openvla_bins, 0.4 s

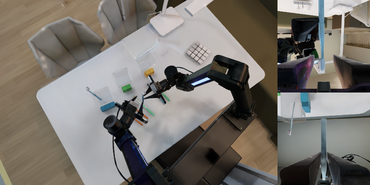R 31 24 828, -86 50 13, 47 86 -22, 11. L 2 36 750, 49 -77 42, -87 -49 12, 34. Camera 1032, 0 -21 -98

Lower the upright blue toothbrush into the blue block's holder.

128 128 128 128 128 129 0 128 128 128 128 128 128 108
